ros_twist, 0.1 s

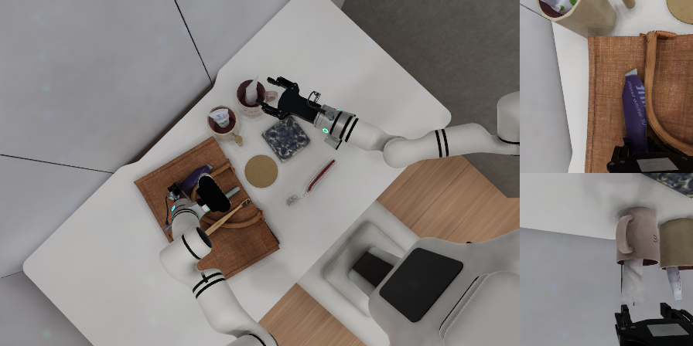R 524 -107 176, 94 25 -22, -27 96 -8, 52. L 535 228 40, 44 -5 -90, -89 14 -44, 27. Camera 369 82 916, 5 -5 -100, -73 -69 0

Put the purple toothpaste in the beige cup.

right_twist: {linear: {x: 0.000, y: 0.000, z: 0.000}, angular: {x: 0.00, y: 0.00, z: 0.00}}
right_gripper: {position: 0.053}
left_twist: {linear: {x: -0.025, y: -0.019, z: 0.078}, angular: {x: -0.06, y: 0.01, z: 0.04}}
left_gripper: {position: 0.014}
